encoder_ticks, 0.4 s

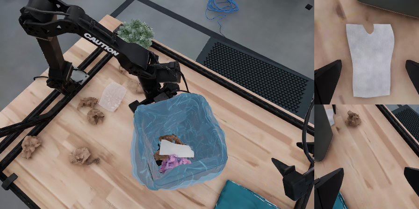R joints -49 47 46 -48 -16 -17, 153 -271 194, 30 60 -74, 89 -45 0, 79. L joints 28 104 60 -27 18 45, 121 104 25, -14 -38 -91, -94 35 0, 79. Camera -110 -60 710, 33 25 -91, 57 -82 -1
1492,2585,2568,1501,1867,1854,79,2364,3229,2725,1737,2252,2557,79

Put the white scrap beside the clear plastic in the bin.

1492,2585,2568,1501,1867,1854,79,2357,3250,2723,1765,2248,2544,80
